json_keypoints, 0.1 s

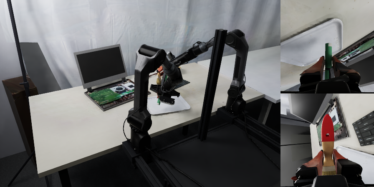R 358 -33 167, 39 74 -55, -6 -58 -81, 25. L 216 46 86, 59 -4 -81, 48 83 30, 18. Camera -639 630 665, 78 -41 -48, -47 -88 0
{"right": {"points": [311.6, -121.4, 233.4, 359.3, -19.7, 185.4, 356.5, -45.9, 148.5]}, "left": {"points": [145.7, 51.3, 183.2, 225.3, 62.0, 92.0, 207.0, 30.2, 80.4]}}

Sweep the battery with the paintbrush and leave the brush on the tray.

{"right": {"points": [316.5, -141.5, 253.4, 362.5, -47.3, 194.1, 361.1, -58.9, 177.9]}, "left": {"points": [145.8, 51.4, 183.2, 221.1, 54.5, 89.3, 211.6, 37.9, 83.2]}}
